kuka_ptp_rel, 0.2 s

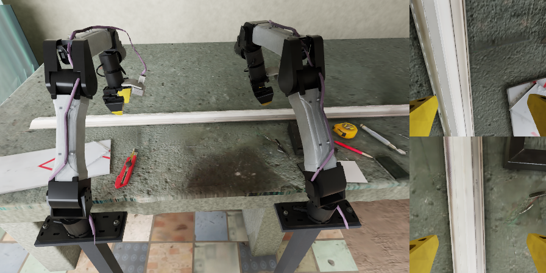R joints 15 134 129 -90 19 107, 431 -250 125, 0 -34 -94, -100 2 -1, 94. L joints -4 132 123 -87 5 87, 421 268 104, -11 -8 -99, -99 2 11, 93. Camera -333 16 595, 75 -5 -65, -6 -100 0

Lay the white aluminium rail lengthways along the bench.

R: PTP_REL {A1 -0.04, A2 0.21, A3 0.52, A4 -0.23, A5 -0.15, A6 0.15}
R: GRIP(94.1)
L: PTP_REL {A1 0.04, A2 -0.17, A3 -0.20, A4 0.21, A5 0.11, A6 0.15}
L: GRIP(94.4)
